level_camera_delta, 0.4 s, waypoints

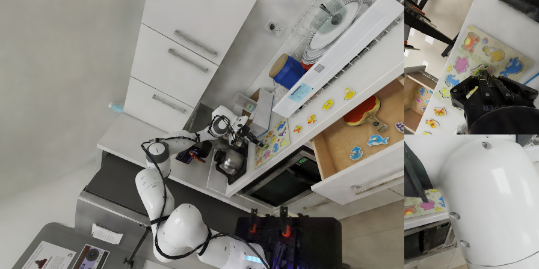R -259 531 1073, -17 98 -13, -4 13 99, 12. Camera 567, -32 16 93, 46 89 0

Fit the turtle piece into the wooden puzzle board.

R503503494496499498488
